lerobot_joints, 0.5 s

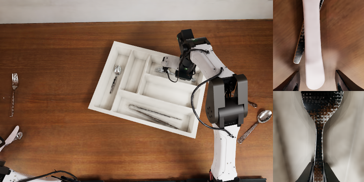R joints 9 135 107 -60 1 -63, 458 -176 16, 4 -1 -100, 95 -30 4, 13. L joints 71 114 74 -47 0 108, 115 592 13, -1 2 -100, -59 -80 -1, 43. Camera 32 29 912, 37 0 -93, -2 -100 0
{"right_j1.pos": 9.5, "right_j2.pos": 135.2, "right_j3.pos": 107.3, "right_j4.pos": -59.6, "right_j5.pos": 1.0, "right_j6.pos": -63.4, "right_grip.pos": 14, "left_j1.pos": 70.5, "left_j2.pos": 114.3, "left_j3.pos": 74.2, "left_j4.pos": -47.4, "left_j5.pos": -0.1, "left_j6.pos": 107.7, "left_grip.pos": 46}

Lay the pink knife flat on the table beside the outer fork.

{"right_j1.pos": 9.5, "right_j2.pos": 134.7, "right_j3.pos": 108.2, "right_j4.pos": -60.3, "right_j5.pos": 0.5, "right_j6.pos": -63.3, "right_grip.pos": 27, "left_j1.pos": 70.7, "left_j2.pos": 114.0, "left_j3.pos": 74.5, "left_j4.pos": -47.7, "left_j5.pos": 0.2, "left_j6.pos": 108.3, "left_grip.pos": 0}
